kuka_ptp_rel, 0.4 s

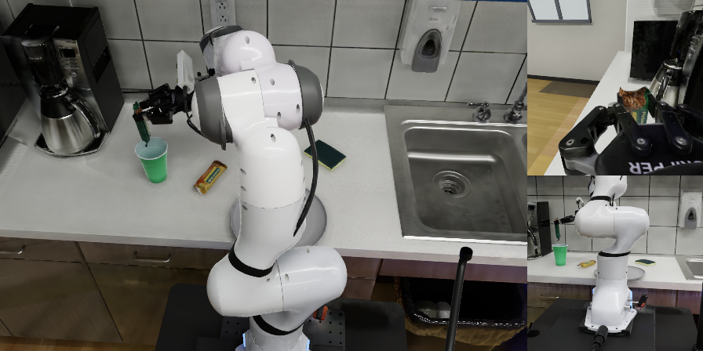R joints 16 18 1 -115 81 102 45, 496 404 252, -23 94 -24, 97 24 0, 39. Camera -498 -28 1121, 68 7 -73, 10 -100 0

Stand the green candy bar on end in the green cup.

PTP_REL {A1 -0.04, A2 5.35, A3 0.37, A4 0.88, A5 0.94, A6 1.01, A7 -4.41}
GRIP(22.0)
